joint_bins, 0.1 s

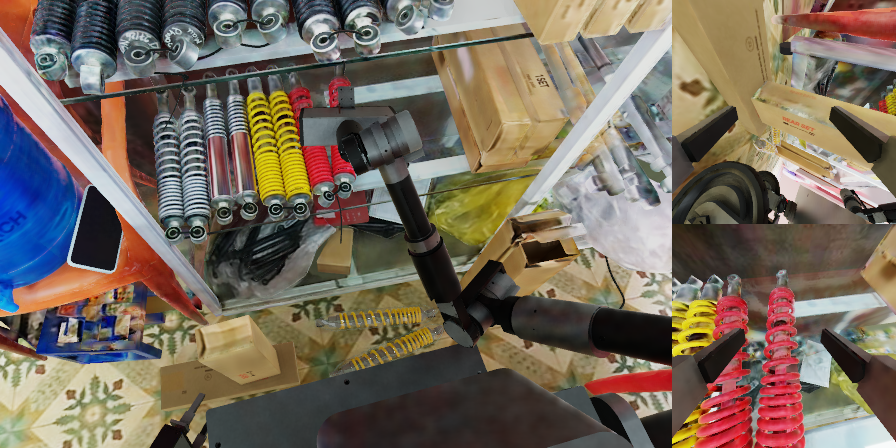R joints -59 112 66 -103 -37 94 24, 634 -108 571, 77 -16 -61, -21 -98 -1, 67. L joints -38 -69 101 -106 -144 20 43, 234 308 150, 77 -52 -38, 43 -2 90, 82. Camera 93 44 1210, 44 -11 -89, -24 -97 0

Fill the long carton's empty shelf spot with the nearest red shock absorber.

128 128 128 128 128 128 128 192 128 128 128 128 128 128 128 254
